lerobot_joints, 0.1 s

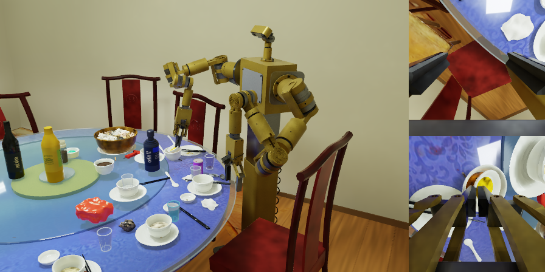R joints -16 73 18 -90 62 105 0, 405 -188 94, 21 -3 -98, 97 -15 22, 3. L joints 33 48 -62 -114 -77 135 -70, 352 490 145, 1 1 -100, 3 -100 -1, 91. Camera 931 1744 877, -32 -88 -34, -94 34 0
{"right_j1.pos": -15.6, "right_j2.pos": 73.0, "right_j3.pos": 18.5, "right_j4.pos": -89.9, "right_j5.pos": 61.7, "right_j6.pos": 105.2, "right_j7.pos": -0.4, "right_grip.pos": 3, "left_j1.pos": 33.3, "left_j2.pos": 48.5, "left_j3.pos": -61.9, "left_j4.pos": -114.1, "left_j5.pos": -77.3, "left_j6.pos": 134.7, "left_j7.pos": -70.4, "left_grip.pos": 100}

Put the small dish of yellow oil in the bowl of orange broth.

{"right_j1.pos": -16.9, "right_j2.pos": 71.6, "right_j3.pos": 20.9, "right_j4.pos": -81.6, "right_j5.pos": 65.2, "right_j6.pos": 103.1, "right_j7.pos": -8.0, "right_grip.pos": 0, "left_j1.pos": 33.3, "left_j2.pos": 48.5, "left_j3.pos": -61.9, "left_j4.pos": -114.1, "left_j5.pos": -77.3, "left_j6.pos": 134.7, "left_j7.pos": -70.4, "left_grip.pos": 100}
